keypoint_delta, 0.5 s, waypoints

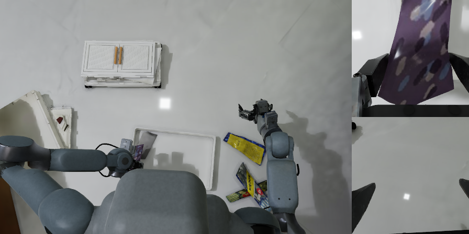R 324 1294 484, -18 59 79, 97 0 23, 101. L -202 1424 222, 2 100 10, 99 0 -15, 73. Camera 1518, 0 95 30, 100 0 0

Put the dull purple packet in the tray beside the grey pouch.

L592513521486499504514500499
